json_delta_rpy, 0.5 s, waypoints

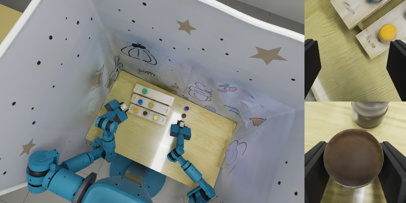R 524 -159 33, 64 12 -76, 18 -98 -1, 34. L 444 241 228, 49 -9 -87, -52 -83 -21, 49. Camera 326 -16 1416, 19 8 -98, 40 -92 0

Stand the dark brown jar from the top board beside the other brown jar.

{"right": {"position": {"x": -0.1, "y": -2.6, "z": -15.2}, "rotation": {"roll": -0.2, "pitch": 0.1, "yaw": -0.5}, "grip": 0.83}, "left": {"position": {"x": 1.8, "y": 1.1, "z": 1.5}, "rotation": {"roll": 0.0, "pitch": -0.2, "yaw": 0.1}}}
